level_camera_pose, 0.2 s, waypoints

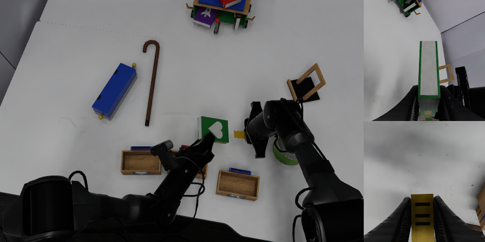R 186 846 309, -12 98 14, 2 14 -99, 19. L 62 781 275, 52 22 82, 51 -86 -9, 18. Camera 944, 0 92 38, 100 0 0
R546711327488598514502514401019 L516695319552522582551414491018

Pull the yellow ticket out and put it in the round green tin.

R557712328497599512512512402000 L509698323551533580549413505000
